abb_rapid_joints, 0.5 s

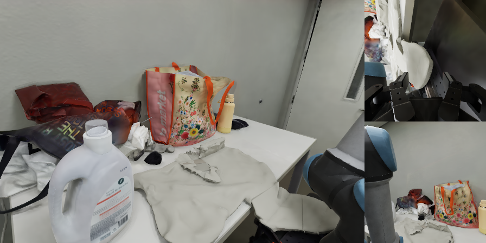R joints -307 -72 127 -81 -82 -86, 26 -247 27, 66 62 -43, -32 -29 -90, 56. Camera 27 569 446, 74 -59 -32, -60 -80 8
MoveAbsJ [-307.4,-72.4,127.0,-80.7,-81.6,-85.6], vmax, fine, tool0;
g_MoveTo 55.9;

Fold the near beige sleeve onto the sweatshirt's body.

MoveAbsJ [-308.3,-63.4,127.6,-81.9,-81.5,-87.3], vmax, fine, tool0;
